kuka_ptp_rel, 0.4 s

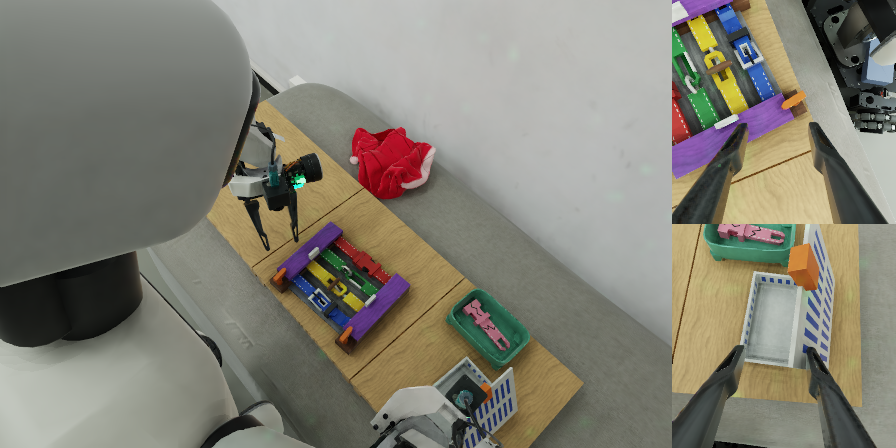R joints -88 -74 148 -42 124 -44 -45, 209 -233 136, 72 -2 -69, -4 -100 -2, 41. L joints -91 36 -131 11 -35 -43 -24, 241 100 130, -31 -56 -77, -90 44 4, 41. Camera 22 -224 755, 40 38 -84, 69 -73 0

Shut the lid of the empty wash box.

R: PTP_REL {A1 8.44, A2 12.29, A3 -2.03, A4 2.85, A5 14.85, A6 -0.02, A7 -21.16}
R: GRIP(41.6)
L: GRIP(41.6)
